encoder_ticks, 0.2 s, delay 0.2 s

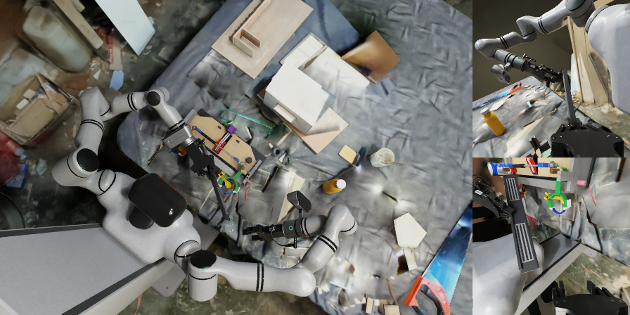R joints 44 54 -128 -53 -49 -125 166, 154 -288 223, -61 52 -59, 7 -71 -70, 50. L joints -39 -88 110 93 -120 -69 -273, 226 -51 219, -26 -89 -38, -86 39 -32, 11. Camera 179 -200 1321, 14 11 -98, 63 -78 0
2553,2659,591,1449,1495,622,3932,50,1603,1050,3304,3103,688,1258,-1055,11

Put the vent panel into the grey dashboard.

2577,2635,507,1449,1542,649,3898,50,1567,1180,3274,3157,715,1289,-1316,0
